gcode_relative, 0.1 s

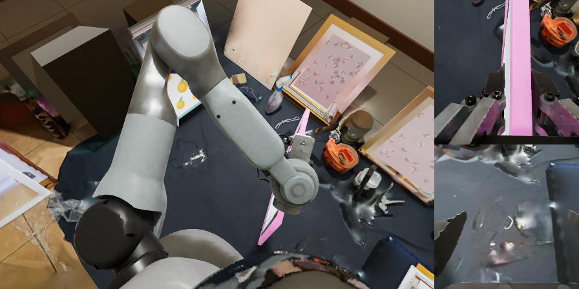R 303 -212 265, 81 11 -58, 15 -99 2, 92. L 469 149 464, 56 22 -80, 48 -87 9, 20. Camera 79 64 1224, 28 32 -90, 75 -66 0

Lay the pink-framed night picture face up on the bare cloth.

T2 G91 G1 X-6.4 Y12.0 Z-1.6 A-1.9 B-0.9 C-0.1 S17.0
